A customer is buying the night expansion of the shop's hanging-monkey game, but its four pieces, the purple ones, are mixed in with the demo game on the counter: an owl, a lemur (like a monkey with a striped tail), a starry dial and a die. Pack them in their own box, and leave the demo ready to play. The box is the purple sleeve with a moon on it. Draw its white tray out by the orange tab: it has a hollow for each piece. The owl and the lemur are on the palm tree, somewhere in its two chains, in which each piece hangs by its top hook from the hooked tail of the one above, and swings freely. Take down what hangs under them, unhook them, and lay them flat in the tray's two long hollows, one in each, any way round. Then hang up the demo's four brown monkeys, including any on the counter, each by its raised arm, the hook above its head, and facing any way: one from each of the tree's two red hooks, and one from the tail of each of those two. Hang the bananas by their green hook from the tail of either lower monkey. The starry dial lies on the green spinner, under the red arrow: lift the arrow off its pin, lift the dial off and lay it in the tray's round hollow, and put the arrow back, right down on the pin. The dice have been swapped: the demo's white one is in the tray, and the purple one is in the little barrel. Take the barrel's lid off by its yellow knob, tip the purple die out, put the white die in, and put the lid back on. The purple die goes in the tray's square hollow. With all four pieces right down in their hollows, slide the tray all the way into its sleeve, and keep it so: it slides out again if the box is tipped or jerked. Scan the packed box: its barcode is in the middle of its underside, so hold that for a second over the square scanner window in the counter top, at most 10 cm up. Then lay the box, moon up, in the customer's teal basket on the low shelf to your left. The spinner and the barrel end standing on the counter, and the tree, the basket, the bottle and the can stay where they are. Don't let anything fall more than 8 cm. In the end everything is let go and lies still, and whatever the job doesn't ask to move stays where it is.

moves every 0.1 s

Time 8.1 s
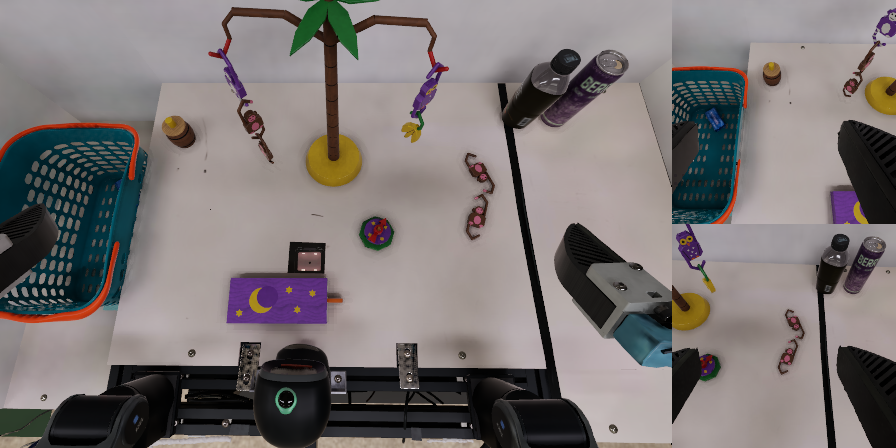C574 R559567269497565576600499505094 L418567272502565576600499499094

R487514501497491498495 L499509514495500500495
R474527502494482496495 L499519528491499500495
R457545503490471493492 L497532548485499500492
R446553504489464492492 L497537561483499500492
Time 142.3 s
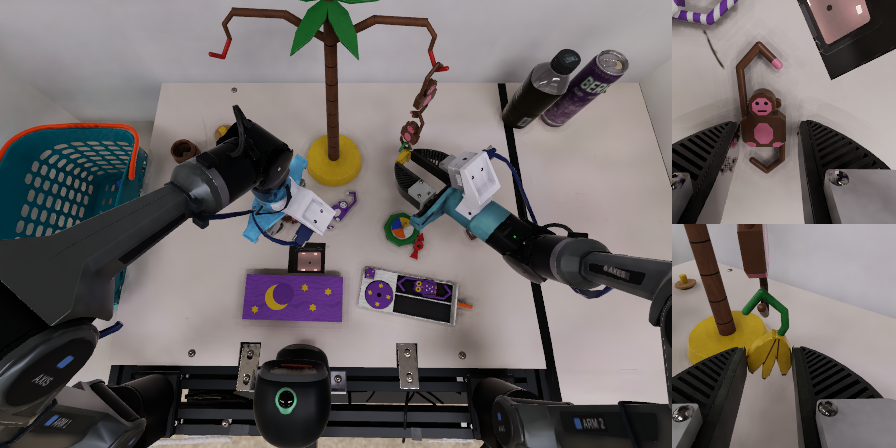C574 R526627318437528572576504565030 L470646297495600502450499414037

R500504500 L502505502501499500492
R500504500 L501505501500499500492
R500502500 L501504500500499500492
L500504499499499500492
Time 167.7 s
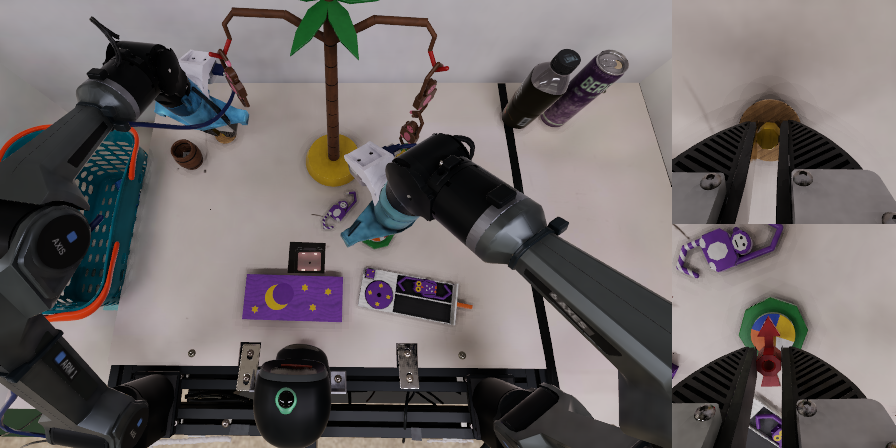C574 R515632288495600508584500554016 L435645343503597525599500487014

R498504501
R499502500
hold
hold
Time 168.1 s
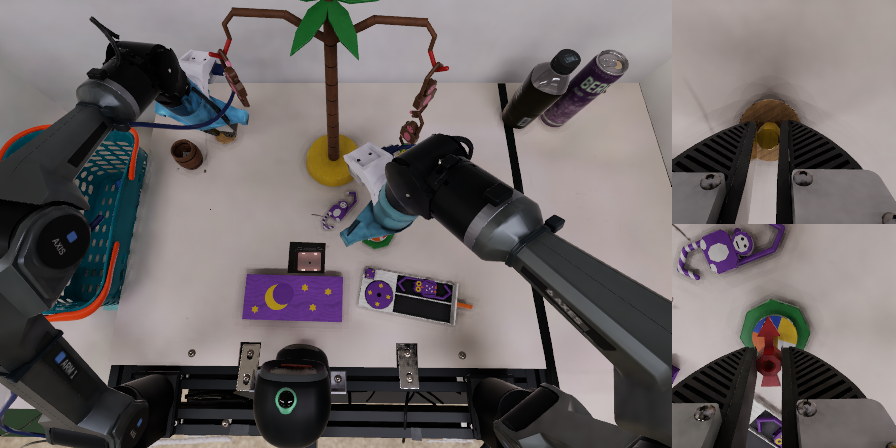C574 R514633289495600508584500554016 L435645343503597525599500487014

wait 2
R501502500501500500500 L499493499
R502503501502500500500 L499486499
R502505501 L494474495501498500500
R502504502 L488464492502497499500
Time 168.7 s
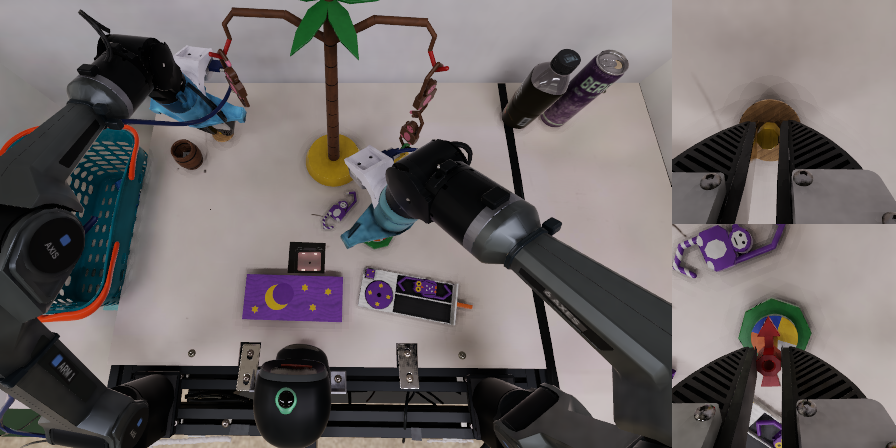C574 R515635288494599508584500554016 L434640342503597526599500487014

R501505502 L479456484504494499500
R501507502 L472455475504493499500
R501512501 L468467467501492500500
R500515500 L466479464499492500500
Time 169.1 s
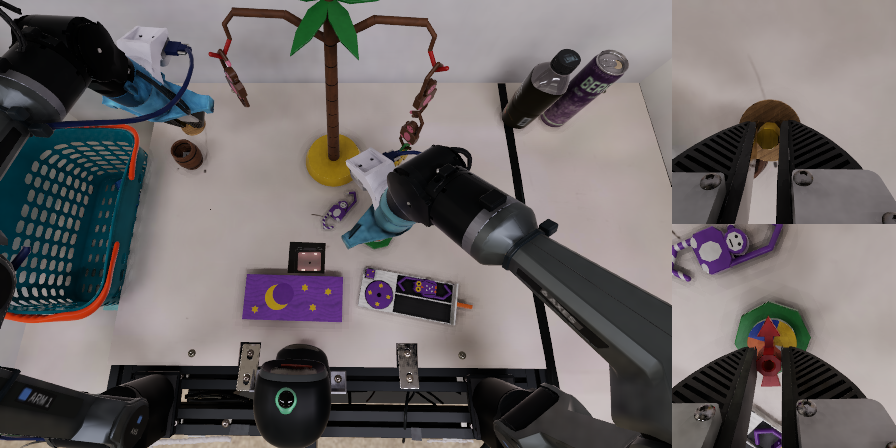C574 R515637289494599509585500553016 L426626335502595531600500494014

R500516500 L472498471497493500500
R500515500 L478512478496494500500
R500510500 L489517489497497500500
R500505500 L496516497
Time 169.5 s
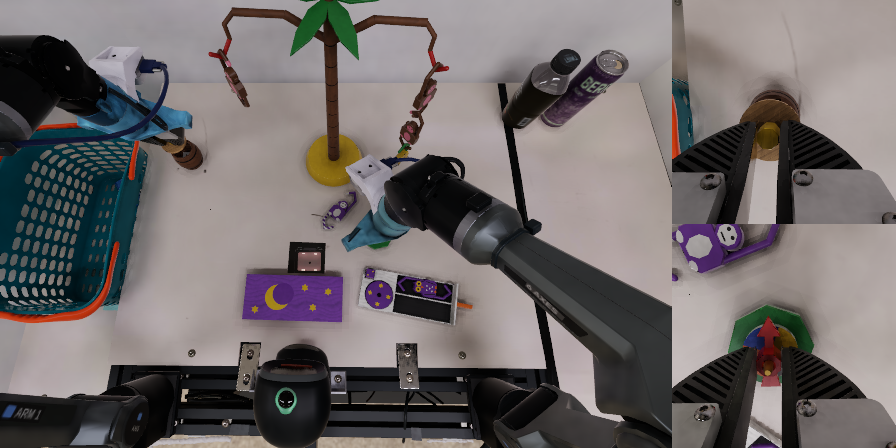C574 R515642289494599509585500553016 L419628327500596526600500500014

L499512502
L500512504
L500510503
L501507502
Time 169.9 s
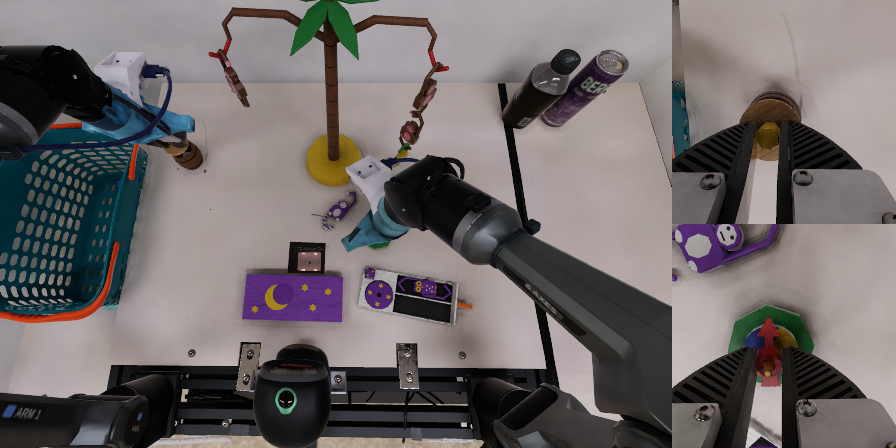C574 R515642289494599509585500553016 L418630327500596527600500500014

L501506502
L501505502
L500505502
L500505502
L500505501
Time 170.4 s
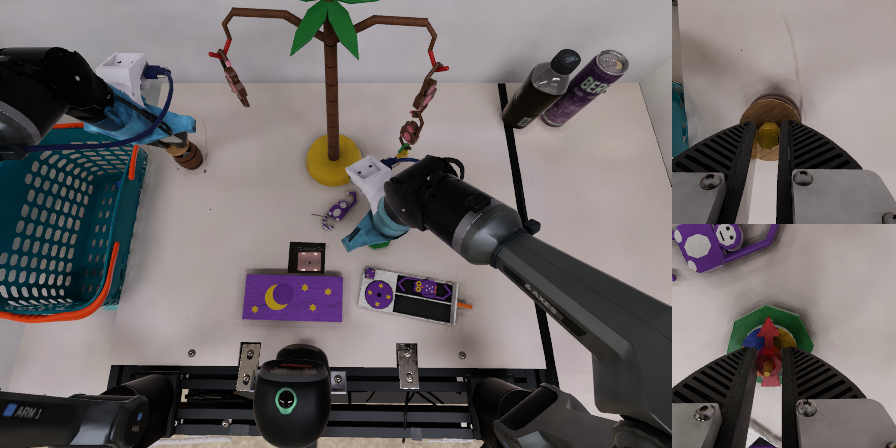C574 R515642289494599509584500553016 L418631328500596528600500500014

L500503500
hold
hold
hold
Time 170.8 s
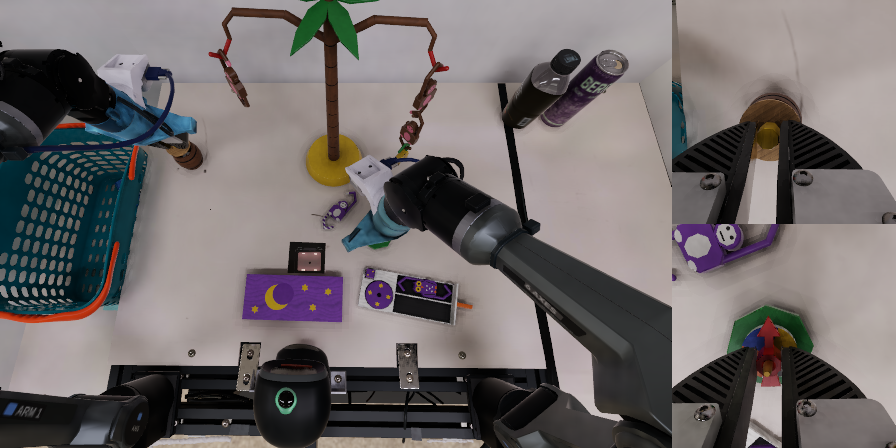C574 R515642289494599509584500554016 L418631328500596527600500500014

R500500500501500500517 L500502500
R500500500501500500517 L500505501
R500500500501500501511 L500508500
L500509500
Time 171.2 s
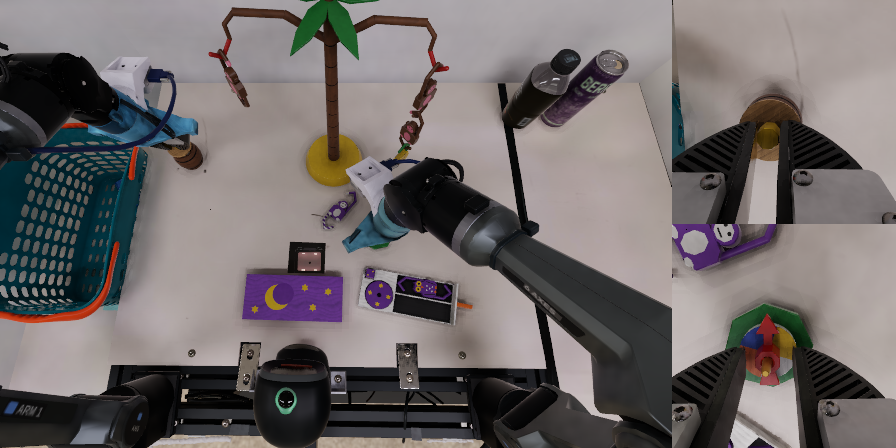C574 R515642288494599510584499554031 L418633328500596527600500500014

R499498501 L500506500
R498497501 L500503500
R498497501 L500500500501500500516
R499498500 L500500500501500500516
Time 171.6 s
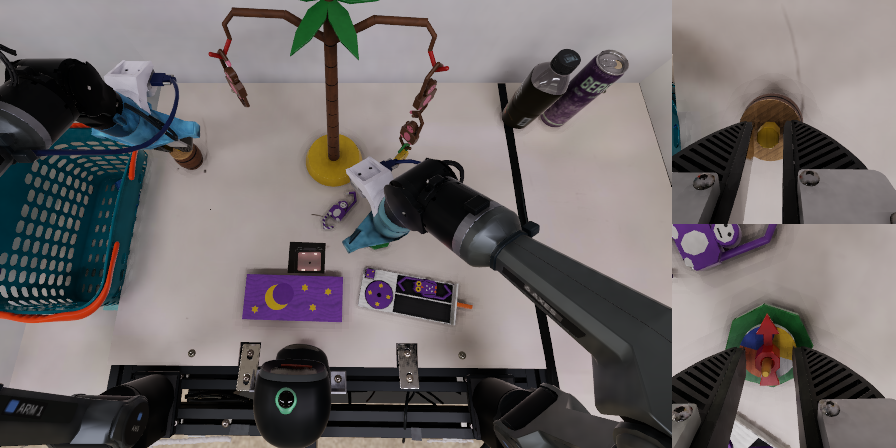C574 R515642288494599510584499554031 L418634328500596527600500500023

R499498500 L500499500501500500511
L500498500
L500497500
L500497500
L500498501
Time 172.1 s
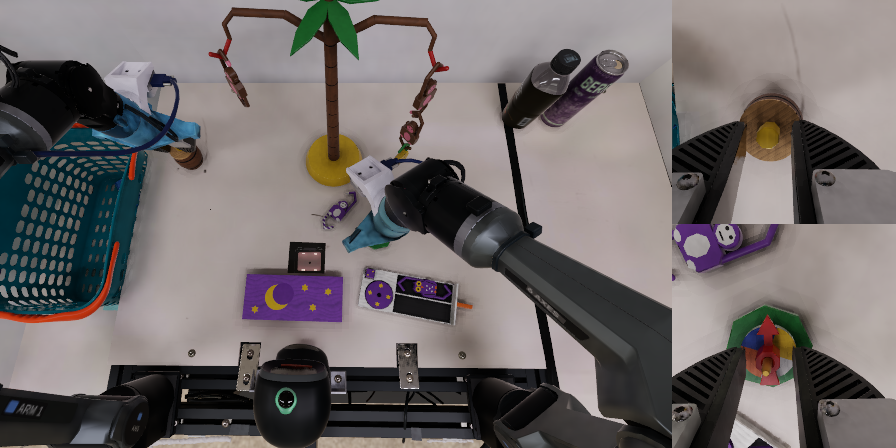C574 R515642289494599511584499554031 L418634328500596528600500500029

R500491500
R500481500
R500475499
R500473499
